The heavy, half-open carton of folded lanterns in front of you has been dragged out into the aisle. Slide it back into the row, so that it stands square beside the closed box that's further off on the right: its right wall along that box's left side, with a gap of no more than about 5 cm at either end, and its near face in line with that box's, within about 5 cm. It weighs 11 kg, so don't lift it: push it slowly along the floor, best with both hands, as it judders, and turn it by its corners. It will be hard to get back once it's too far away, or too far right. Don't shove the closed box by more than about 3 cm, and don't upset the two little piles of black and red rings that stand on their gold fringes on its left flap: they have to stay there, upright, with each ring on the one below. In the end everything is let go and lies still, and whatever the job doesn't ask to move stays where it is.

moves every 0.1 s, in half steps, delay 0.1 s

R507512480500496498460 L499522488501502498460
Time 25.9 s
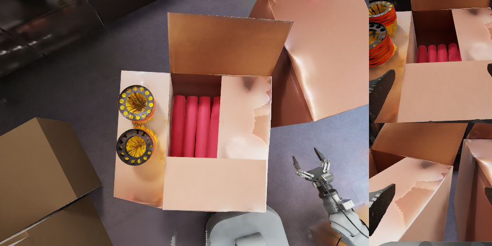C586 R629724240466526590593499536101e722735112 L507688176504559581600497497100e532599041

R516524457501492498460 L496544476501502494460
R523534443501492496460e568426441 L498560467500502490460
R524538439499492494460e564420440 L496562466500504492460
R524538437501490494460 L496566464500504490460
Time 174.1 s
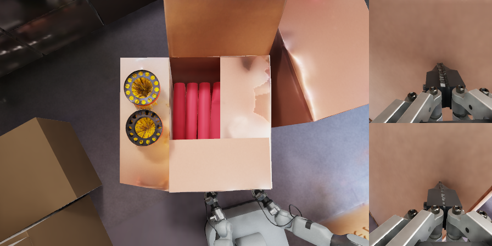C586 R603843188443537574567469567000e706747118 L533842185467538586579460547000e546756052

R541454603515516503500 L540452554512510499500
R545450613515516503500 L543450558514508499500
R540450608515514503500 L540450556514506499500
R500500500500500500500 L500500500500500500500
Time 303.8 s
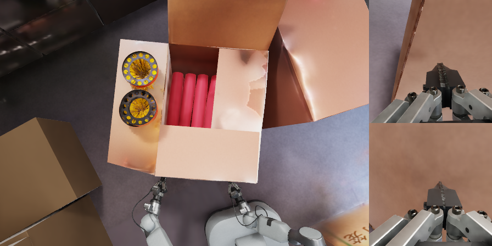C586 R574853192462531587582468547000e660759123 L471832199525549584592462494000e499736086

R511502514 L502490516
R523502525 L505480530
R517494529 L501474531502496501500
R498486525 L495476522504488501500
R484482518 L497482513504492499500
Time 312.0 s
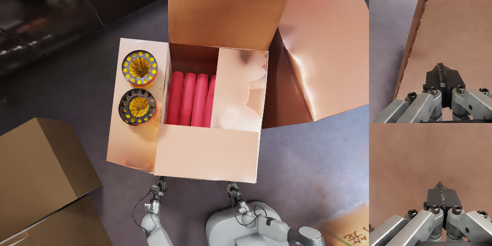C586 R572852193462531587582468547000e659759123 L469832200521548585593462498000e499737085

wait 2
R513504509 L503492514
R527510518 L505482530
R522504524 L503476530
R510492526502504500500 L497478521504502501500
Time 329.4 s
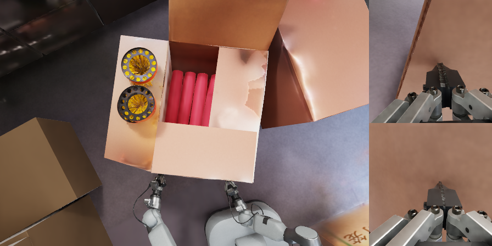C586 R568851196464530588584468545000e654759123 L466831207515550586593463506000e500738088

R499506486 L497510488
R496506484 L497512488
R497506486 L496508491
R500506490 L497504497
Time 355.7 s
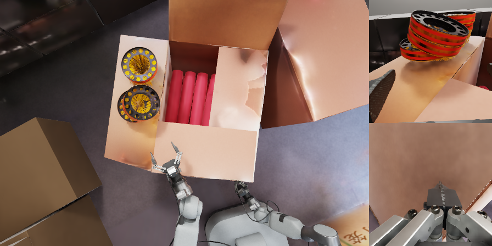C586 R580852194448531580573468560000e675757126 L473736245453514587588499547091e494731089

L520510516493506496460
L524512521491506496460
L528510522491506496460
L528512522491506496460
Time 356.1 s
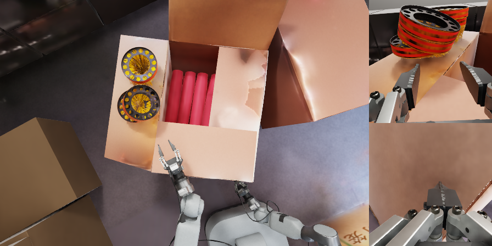C586 R580852194448531580573468560000e675757126 L478739249458521588590499544032e494731092

L515506513495504497468
L513506511495504497483
L513508509493504498500
L513504511
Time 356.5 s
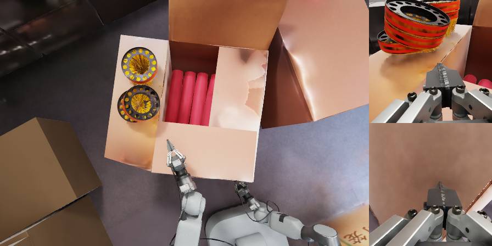C586 R580852194448531580573468560000e675757126 L481740252460525588591499541000e495731095

L511506510496502499500
L508508506
L505502505498502499500
L510506506497502497500
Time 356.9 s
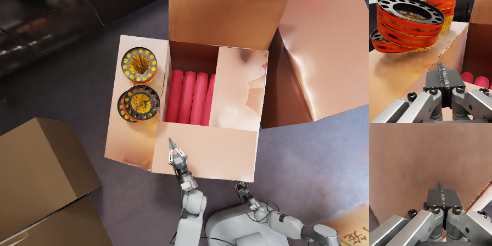C586 R580852194448531580573468560000e675757126 L483741254462527588592499539000e495731097

L510506508495502497500
L507504504
hold
hold
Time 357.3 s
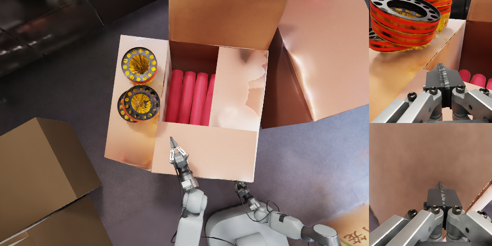C586 R580852194448531580573468560000e675757126 L484741255463529588592499539000e496731098

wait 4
L497504513
L492508527
L486510546
L483512558
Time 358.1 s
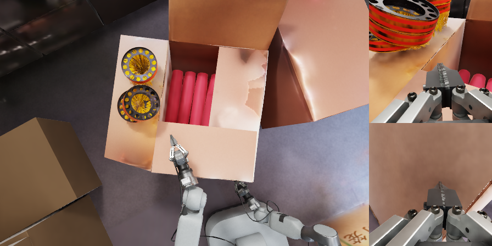C586 R580852194448531580573468560000e675757126 L484743258464530588592499538000e497730101

L479514560
L478514561
L475512559
L475512559
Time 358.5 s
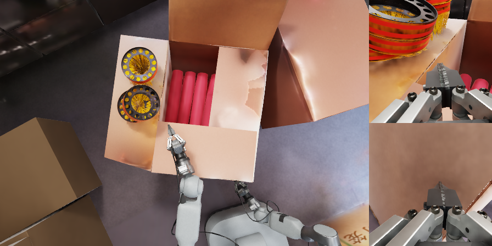C586 R580852194448531580573468560000e675757126 L481746271464530588592499538000e501729112

L471512560
L472510556
L479506534
L482504527
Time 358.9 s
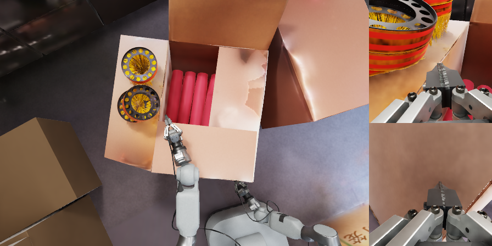C586 R580852194448531580573468560000e675757126 L477747283464530588592499538000e505726124

L484506528
L486502528
L487502522
L490502517
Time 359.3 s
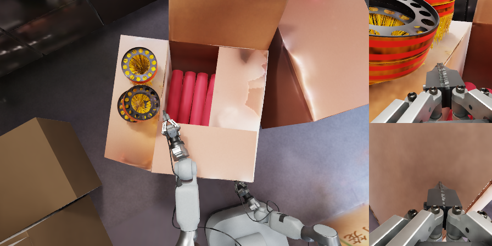C586 R580852194448531580573468560000e675757126 L475748287464530588592499538000e507724129

L493502514
L493502512
L493500514
L493500514
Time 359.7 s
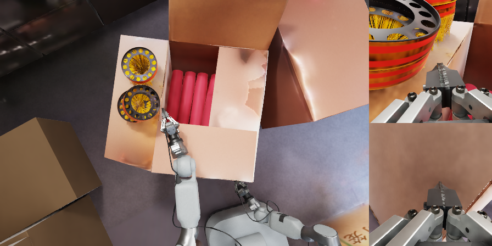C586 R580852194448531580573468560000e675757126 L473749290464530588592499539000e509722132

L493500514
L494500508
L497500503
hold
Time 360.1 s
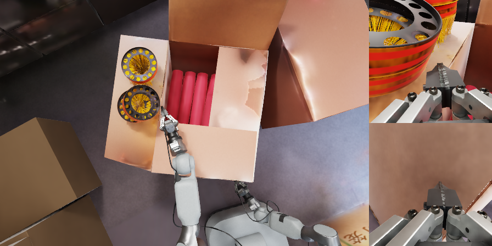C586 R580852194448531580573468560000e675757126 L472749292463530588592499539000e510720134

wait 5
L498500500
L496500501
L494500501
L494502501
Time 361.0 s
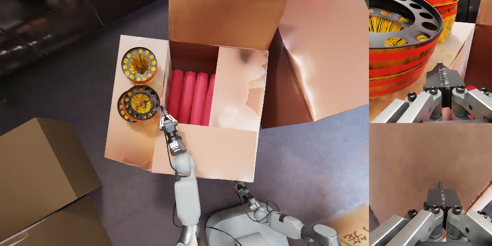C586 R580852194448531580573468560000e675757126 L472749292463530588592499539000e511720135

L494502501
L494502501
L495500503
L495500503
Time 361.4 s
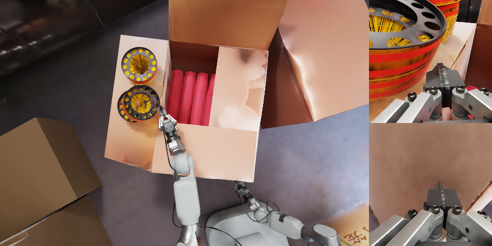C586 R580852194448531580573468560000e675757126 L471749293463530588592499539000e511719135

L494500501
L494502501
L494502501
L494502501
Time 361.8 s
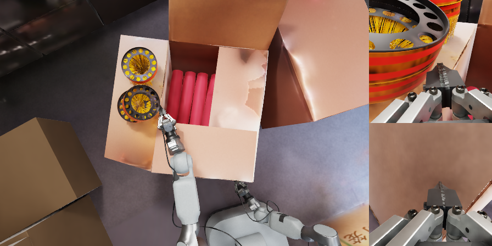C586 R580852194448531580573468560000e675757126 L470750293463530588592499539000e511719136

L494498501
L496496499
L496496499
L496496499
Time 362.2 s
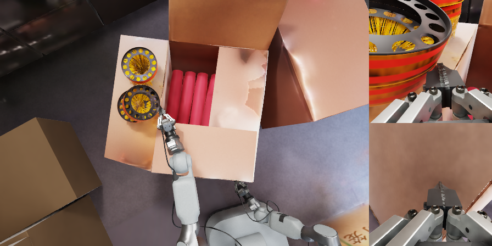C586 R580852194448531580573468560000e675757126 L469749294464530588592499538000e511718136

L491496498
L491494498
L491496496
L491496498
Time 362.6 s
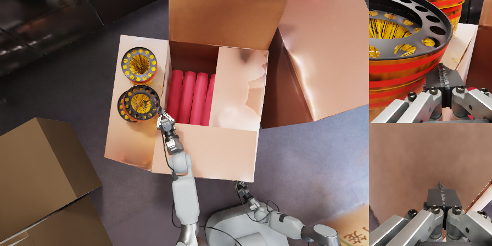C586 R580852194448531580573468560000e675757126 L469748294464530588592499538000e511718136

L491494498
L489494496
L489496496
L489496496
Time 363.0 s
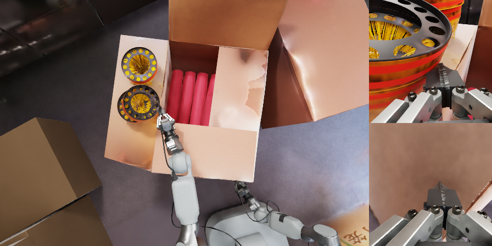C586 R580852194448531580573468560000e675757126 L469748294464530588593499538000e510718136

L491498496
L491498496
L491500496
L491500496
L493500498
L496500499
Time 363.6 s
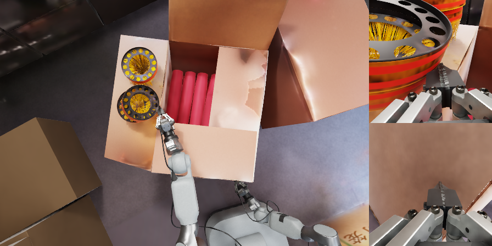C586 R580852194448531580573468560000e675757126 L468747293464530588592499538000e510718136

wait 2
L498498499
L498496499
L496494501
L498494500
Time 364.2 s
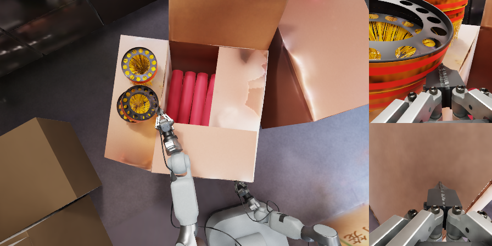C586 R580852194448531580573468560000e675757126 L467747293463530588592499539000e510718136

L500492500
L500492500
L500492500
L498494500
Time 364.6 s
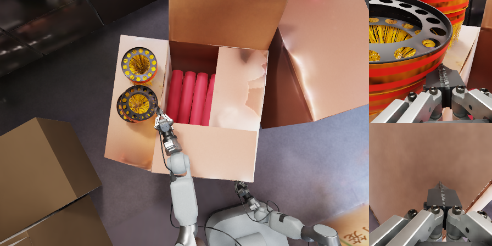C586 R580852194448531580573468560000e675757126 L467746293463530588592499539000e509717136

L498492500
L498494500
L498494500
L500494500
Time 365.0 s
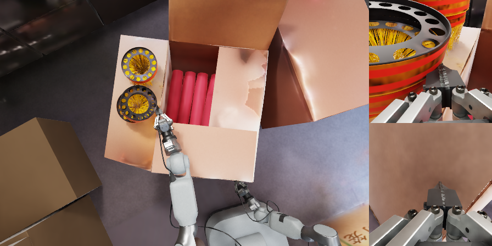C586 R580852194448531580573468560000e675757126 L466745293463530588592499539000e509717136

L500492500
L498492500
L498492500
L500494500
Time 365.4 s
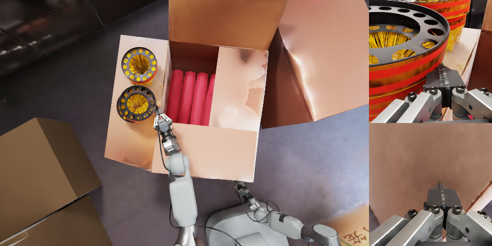C586 R580852194448531580573468560000e675757126 L466743293463530588592499539000e509717136

L500494500
L500494500
L500494500
hold
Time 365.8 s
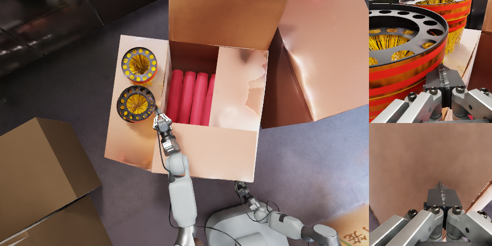C586 R580852194448531580573468560000e675757126 L465743293463530588592499539000e508716136

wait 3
L500498500
L498496500
L498496500
L496496501
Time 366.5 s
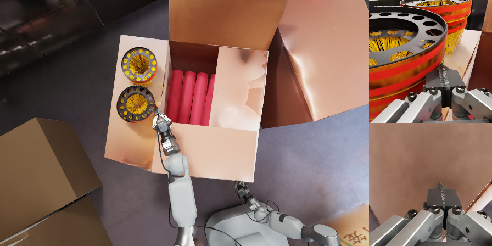C586 R580852194448531580573468560000e675757126 L465742293463530588592499539000e508716136

L496496501
L496496499
L496496499
L496496499
